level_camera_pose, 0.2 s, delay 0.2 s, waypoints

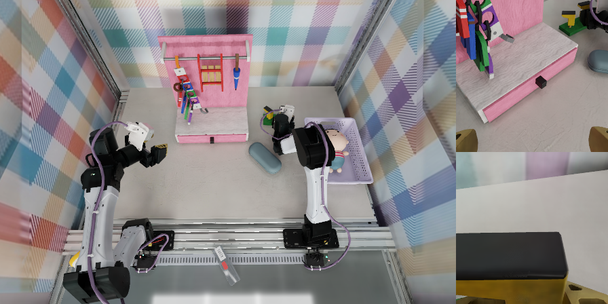R 271 906 718, 33 27 90, 94 -5 -33, 24. L -236 672 426, 56 42 71, 79 -1 -61, 64. Camera 954, 0 87 50, 100 1 0
R568727430533527590594495467024 L441668356556542571579499439064

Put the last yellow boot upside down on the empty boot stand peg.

R567729430533529590594495467000 L441668356556543571579500438064
